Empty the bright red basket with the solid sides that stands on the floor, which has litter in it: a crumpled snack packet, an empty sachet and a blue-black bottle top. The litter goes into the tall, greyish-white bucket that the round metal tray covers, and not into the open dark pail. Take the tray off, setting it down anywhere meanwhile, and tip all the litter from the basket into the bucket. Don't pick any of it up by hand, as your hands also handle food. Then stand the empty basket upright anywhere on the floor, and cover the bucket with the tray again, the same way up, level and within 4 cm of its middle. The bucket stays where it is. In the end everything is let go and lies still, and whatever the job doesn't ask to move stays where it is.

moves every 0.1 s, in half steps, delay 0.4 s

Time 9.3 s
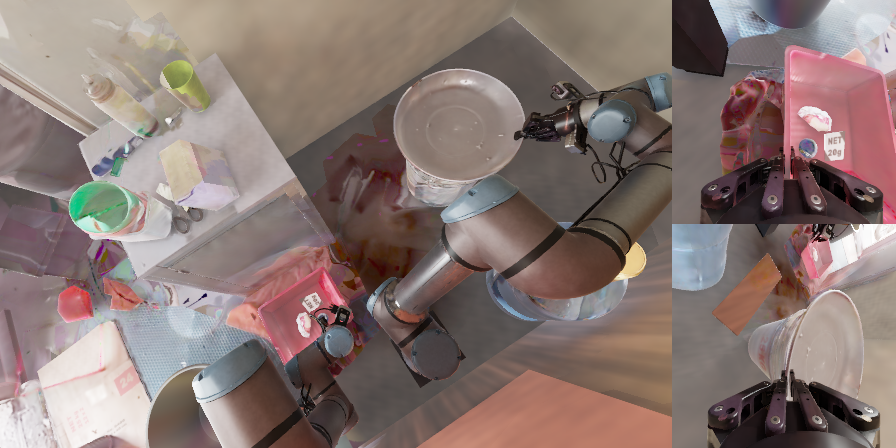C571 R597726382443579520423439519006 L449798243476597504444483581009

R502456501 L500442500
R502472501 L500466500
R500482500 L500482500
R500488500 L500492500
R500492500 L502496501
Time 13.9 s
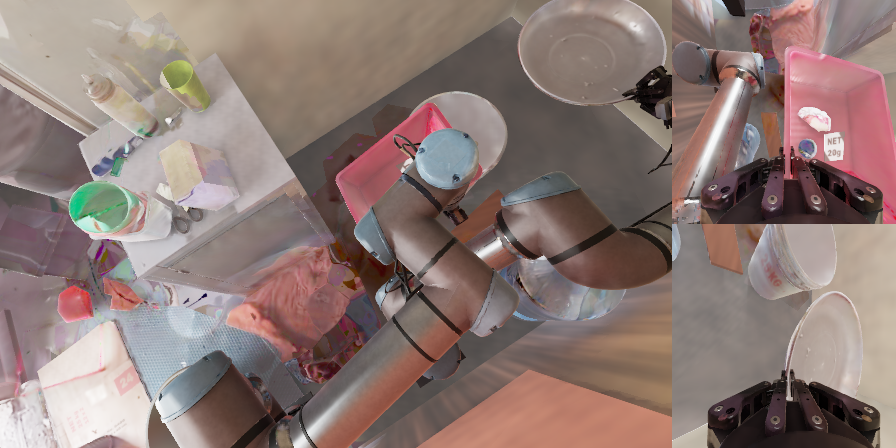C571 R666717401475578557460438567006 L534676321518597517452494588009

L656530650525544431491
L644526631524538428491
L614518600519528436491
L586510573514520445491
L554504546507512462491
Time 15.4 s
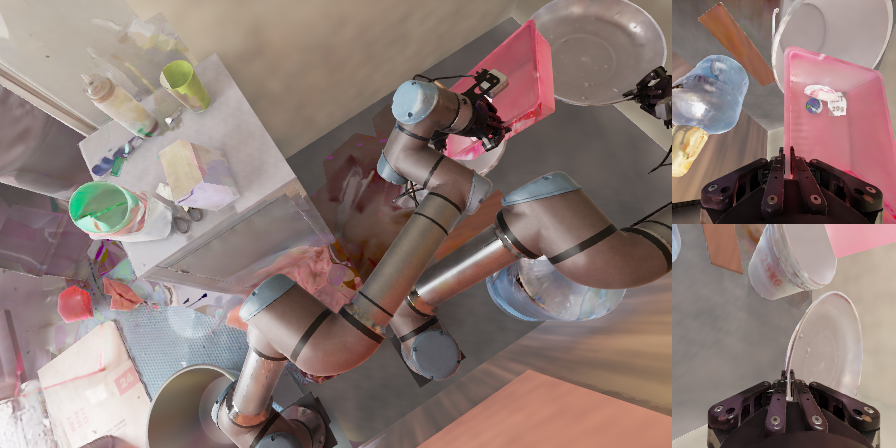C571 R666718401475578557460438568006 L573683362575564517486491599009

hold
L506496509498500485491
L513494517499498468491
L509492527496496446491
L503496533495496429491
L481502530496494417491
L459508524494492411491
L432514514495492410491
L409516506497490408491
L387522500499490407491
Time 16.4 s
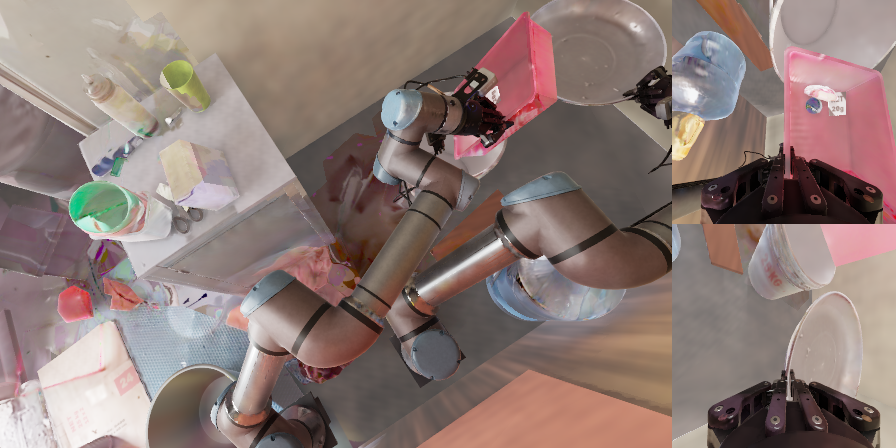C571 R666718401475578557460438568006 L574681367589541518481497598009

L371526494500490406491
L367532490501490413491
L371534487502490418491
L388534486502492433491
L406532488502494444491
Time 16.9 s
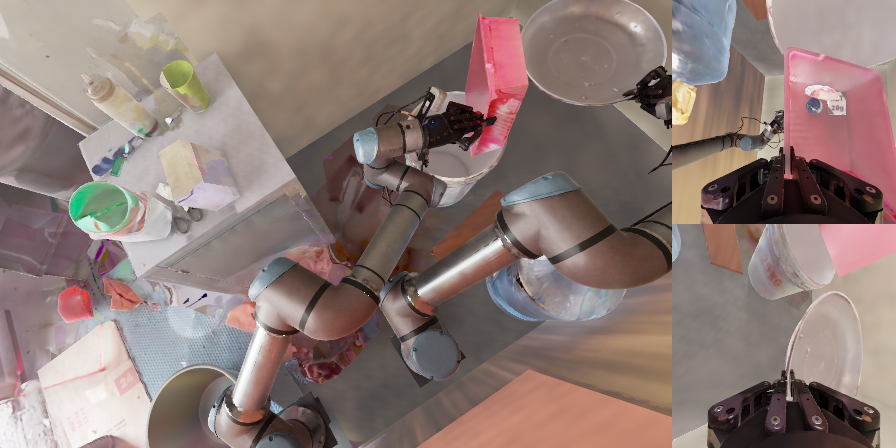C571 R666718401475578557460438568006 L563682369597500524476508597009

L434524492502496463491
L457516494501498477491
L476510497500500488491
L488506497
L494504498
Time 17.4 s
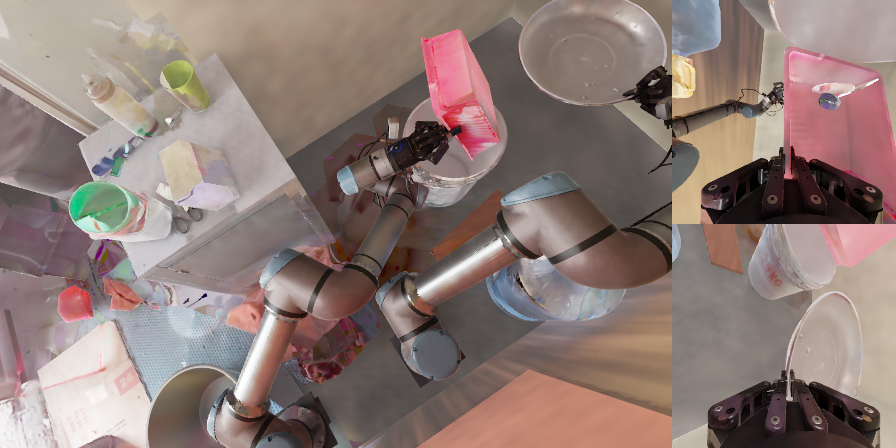C571 R666718401475578557460438568006 L545687368589463528476516596009

hold
hold
hold
hold
hold
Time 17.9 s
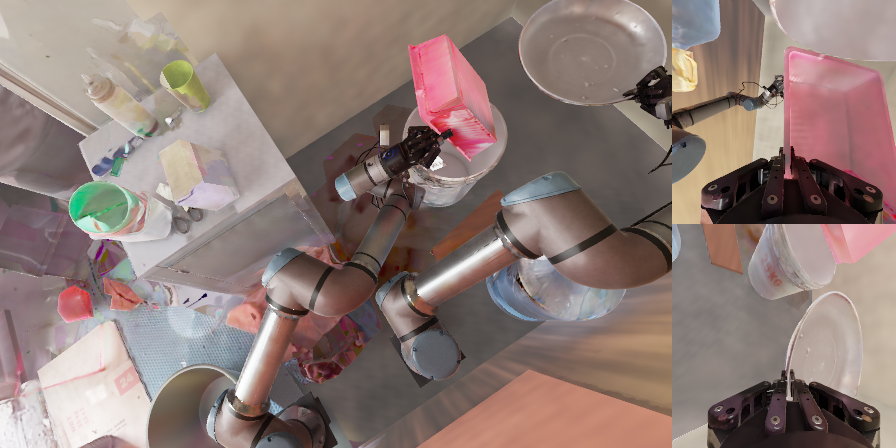C571 R666718401475578557460438568006 L543688367587460528477517596009

hold
L513478482495496511491
L525458464491494522491
L529424424482490540491
L529396386475488555491
L497390354470486566491
L465390331469486572491
L429408316470488573491
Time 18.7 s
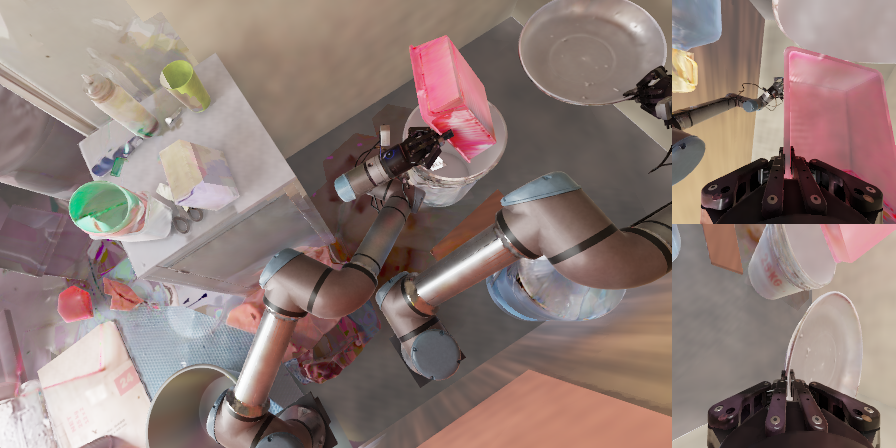C571 R666718401475578557460438568006 L544685365589466530474518595009

L404426307471488572491
L386446303473490568491
L375460301475490567491
L368476301477490563491
L363486300478490562491
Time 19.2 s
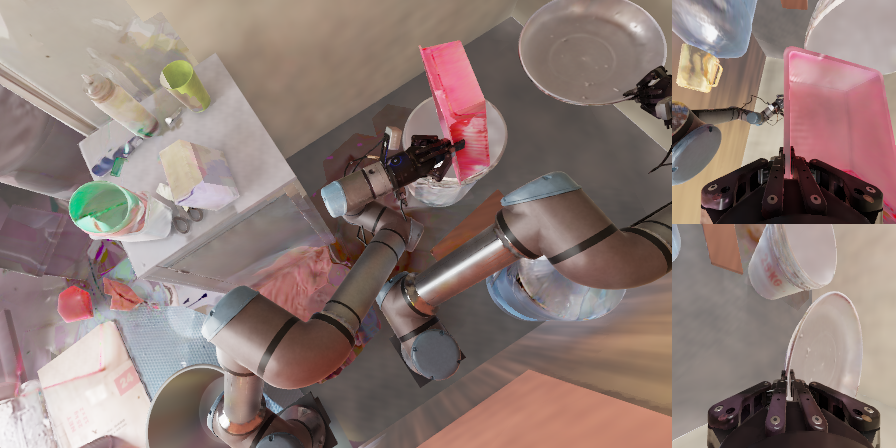C571 R666718401475578557460438568006 L542668344592503540461521589009

L360502303480490558491
L357512306480490558491
L357530311481490557491
L355544314481490557491
R488500497500496500495 L355570326482490555491
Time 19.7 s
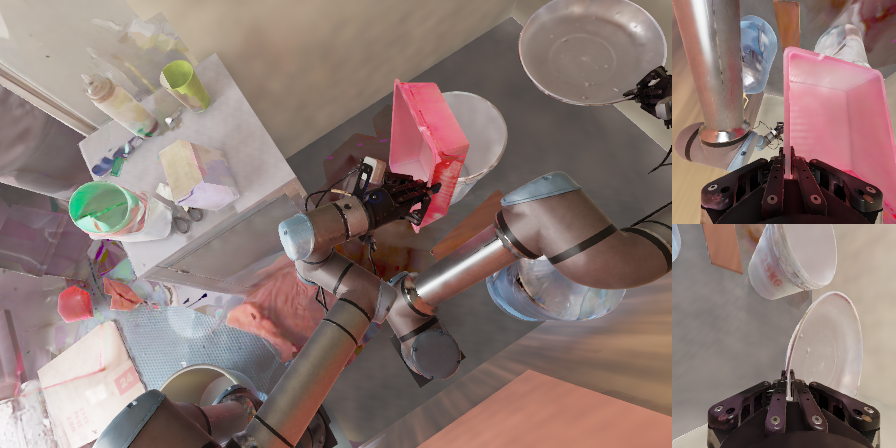C571 R666718401475578557460438568006 L521662312581541542448517584009

R475500494500492500495 L355592336482492555491
R451498488500484500495 L357616351485492554491
R429496481500478500495 L359634364486492553491
R405496478501470503495 L361650379485494550491
R391494474501464503495 L362660389485494550491
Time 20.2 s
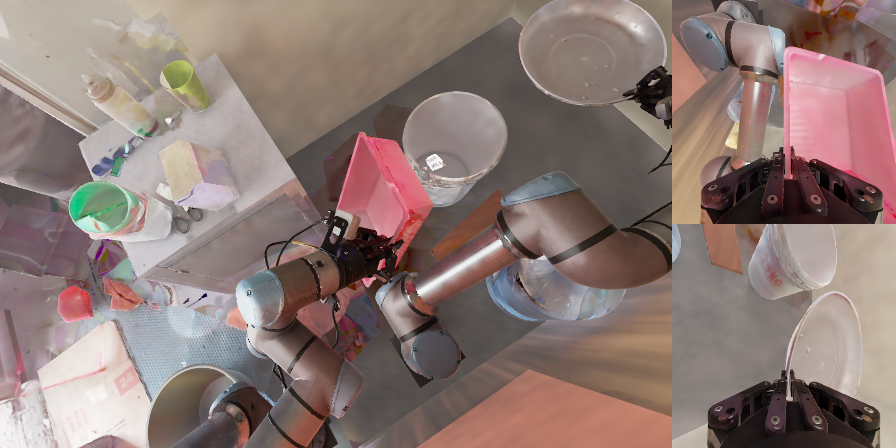C571 R666718401474578557460438567006 L502668287565564541441509580009

R379496471501460503495 L366670401483494549491
R374496468501458503495 L368678410485494547491
R371496468502456501495 L373684420485494547491
R370496466500456500495 L379690426485494547491
R370498466500456500495 L390698435483496546491
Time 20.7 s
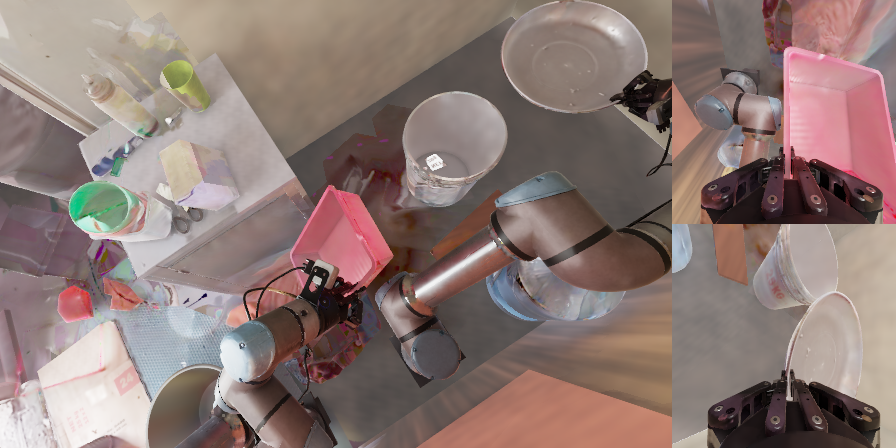C571 R654717398466578552451438561006 L481689268544582537437499577009

R370500463500456500495 L400704442481496545491
R370502463500456500495 L417712452481498545491
R370504463502456501495 L431718459479498544491
R371510464502456501495 L446724466478500546491
R371516464502456501495 L454726471478500546491
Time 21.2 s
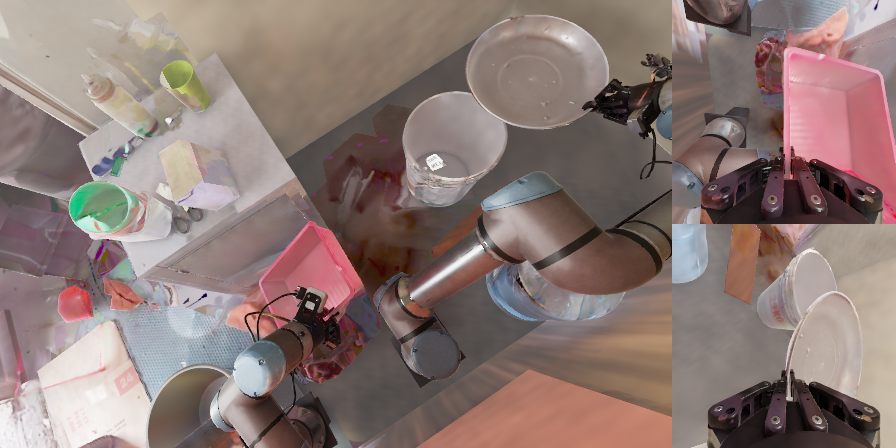C571 R633717392454578543438438547006 L462721256520594529436490576009

R374524463500454500495 L461728475478500546491
R374530463501454498495 L464728478479500544491
R385532465501456498495 L466728479481498542491
R394532469501460498495 L463728479483498541491
R414528474501468498495 L463712479487498536491
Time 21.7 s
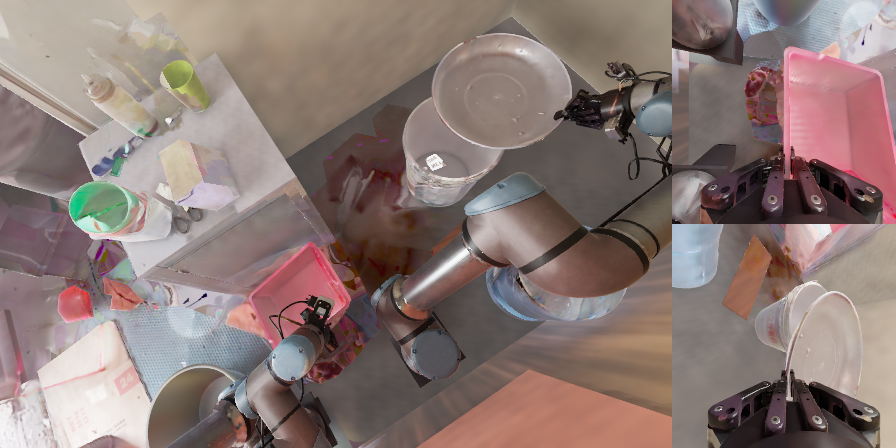C571 R614719387446578532429437532006 L455754251497598518439484577009

R431522478501474498495 L462694481490498531491
R453516485501482498495 L466656483492498524491
R470510491500488500495 L471624486495498518491
R483506494500494500495 L479582489497500512491
R490502496 L485550493498500506491
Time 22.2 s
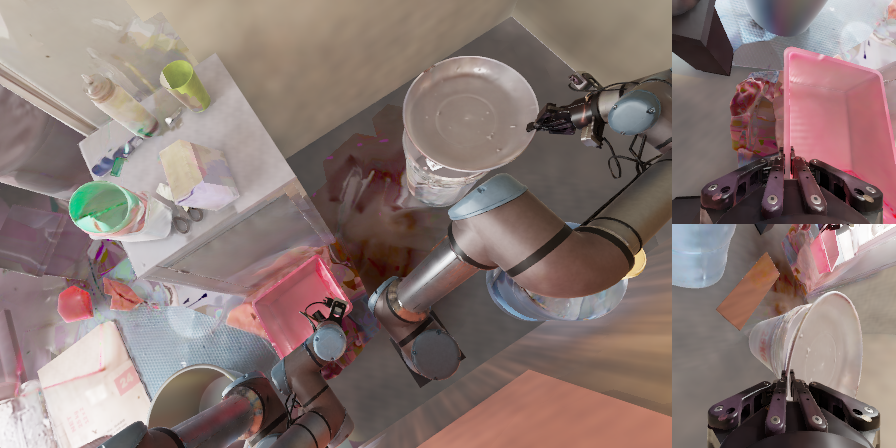C571 R601723383442578522424438518006 L451784249479597510441479578009

R494502498 L492526495
R496500500 L495512497
L498506499
hold
hold
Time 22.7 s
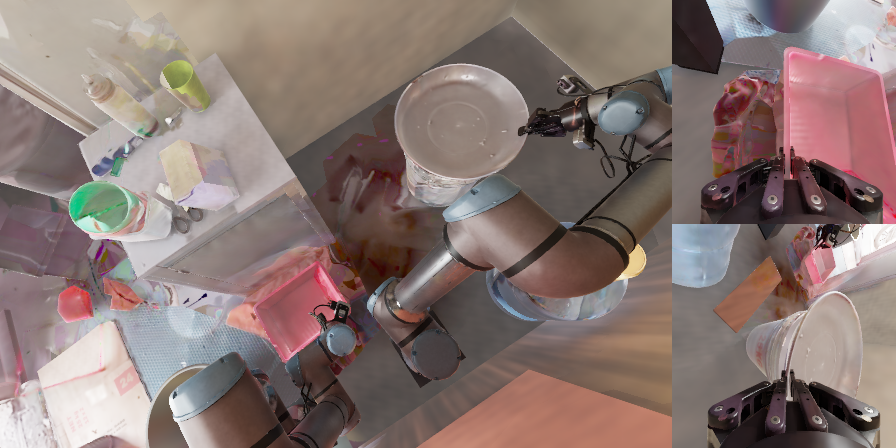C571 R597724382441578519423438514006 L447799247472596508443476578009

hold
hold
hold
R500512500 L500510500
R500524500 L500522500
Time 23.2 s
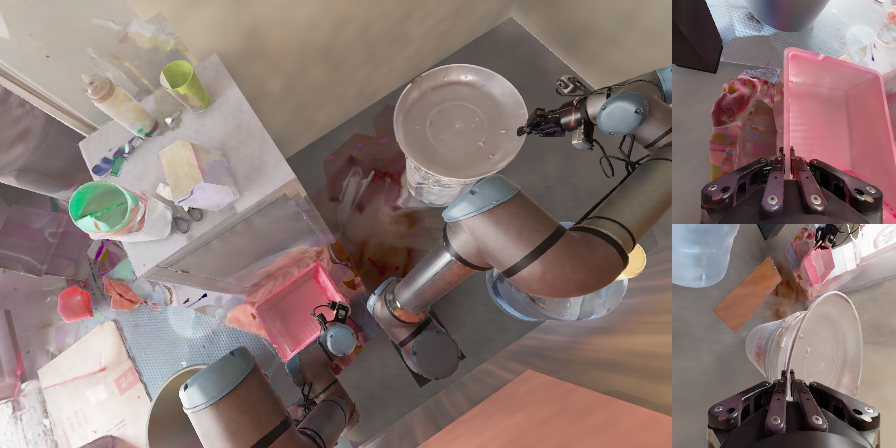C571 R597724382441578519423438514006 L447800247471596508443476578009

R500530500 L500530500
R502534501 L500534500
R502532501 L500530500
R502528501 L500524500
R502520501500500500540 L500518500500500500540
R500516500500500500540 L500510500500500500540
R500512500500500500540 L500506500500500500540
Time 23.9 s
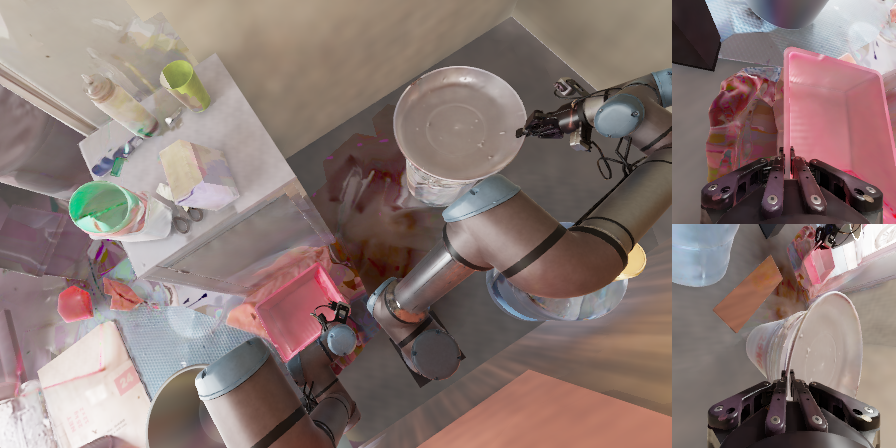C571 R597727382441578519423438514006 L447804247471596508443476578009

R501508498500500500540 L502504501500500500540
R511492497500500500540 L506486499500500500540
R520474494500500500540 L511468497500500500540
R538446488500500500540 L521434497500500500539
R554420482500500500540 L529406492500500500539
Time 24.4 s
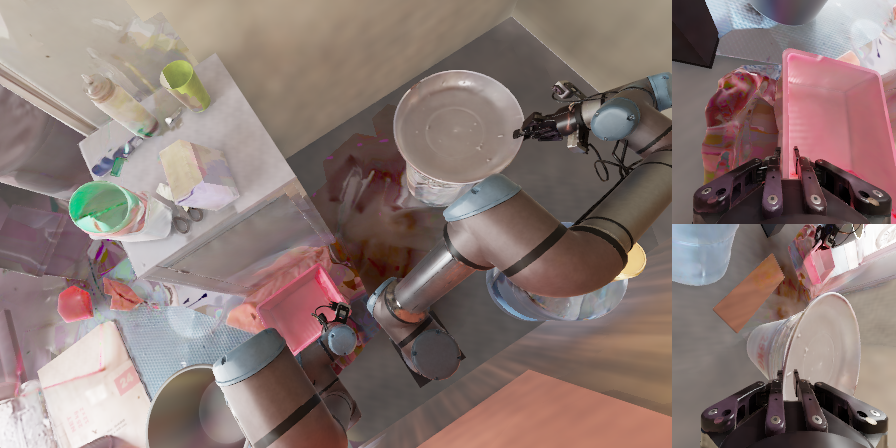C571 R597729382441578519423438514039 L447806247471595508443476579043

R558412482500500500530 L531396491500500500526
R559412481500500500517 L531394491500500500511
R545434486 L523420493
R530456490 L515446495
R518476495 L508470495
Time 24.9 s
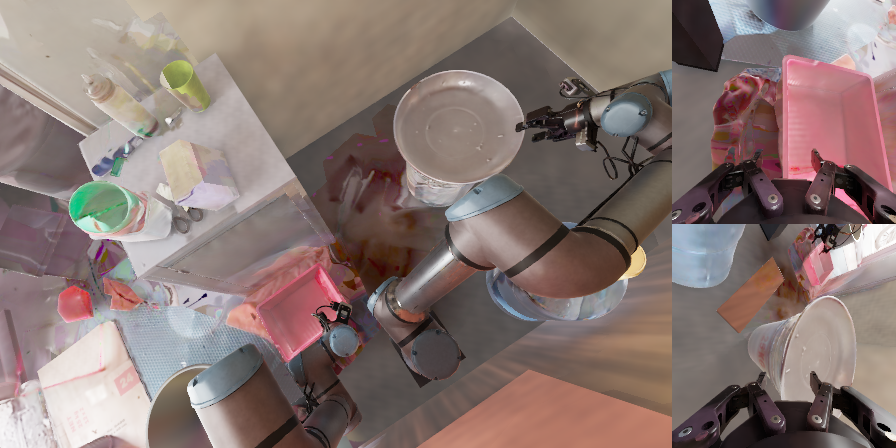C571 R602721380441578519423438514085 L450796247471595508443476579087

R511488497 L504484498
R507496497 L503494499
R503502499
R500506500
R499506502 L500506500
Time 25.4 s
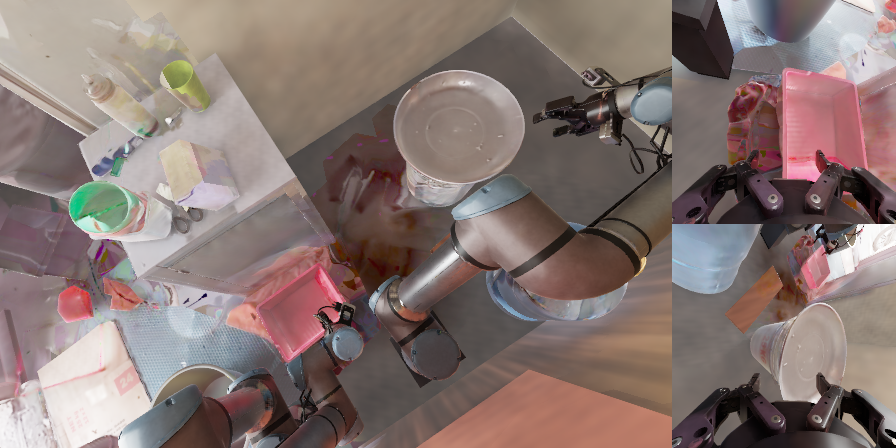C571 R606713379441578519423438514087 L452788246471595508443476579087

R497506501 L498506499
R497504501 L498504499
R497504501 L498504499
hold
hold
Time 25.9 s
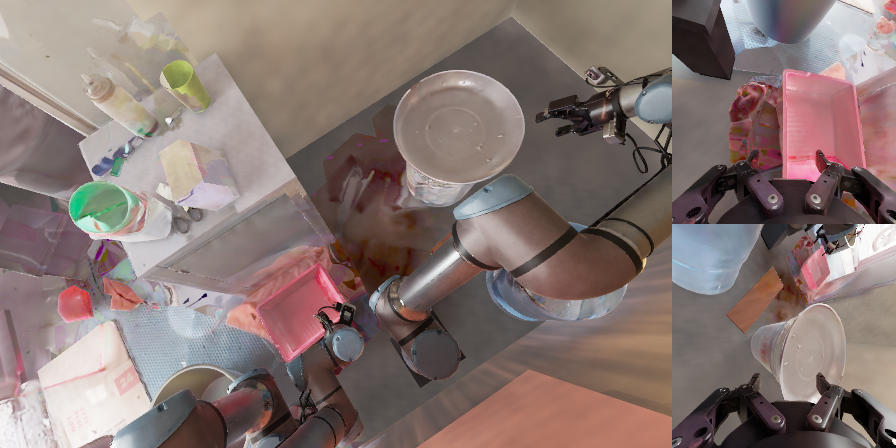C571 R607713379441578519422438514087 L453787246471595508443476579087

hold
hold
hold
hold
hold
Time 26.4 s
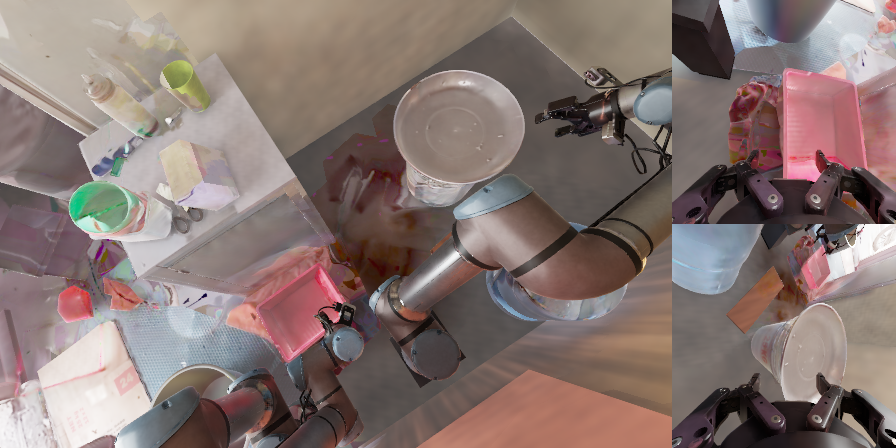C571 R607714378441578519423438514087 L453788246471595508443476579087

hold
hold
hold
hold
hold
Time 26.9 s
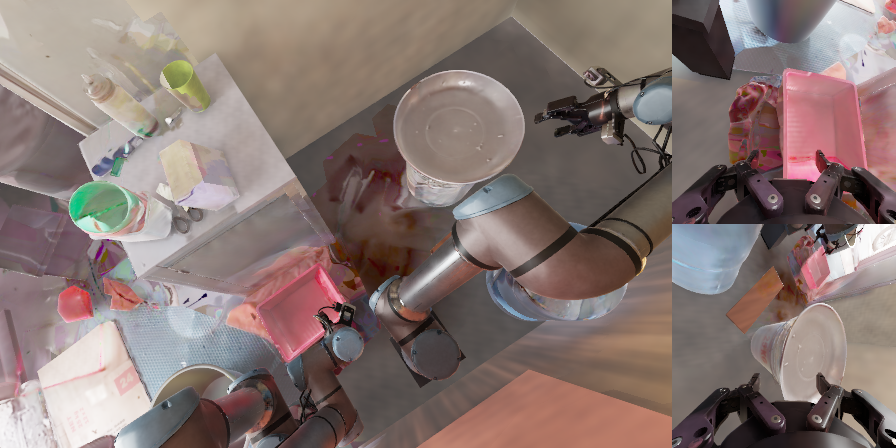C571 R606714379441578519423438514087 L452788246471595508443476579087

hold
hold
hold
hold
hold
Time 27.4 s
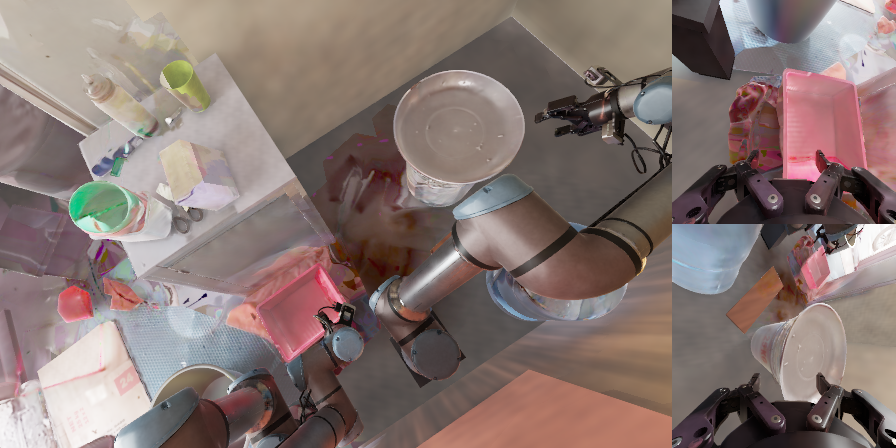C571 R607714379441578519423438514087 L452788246471595508443476579087

done
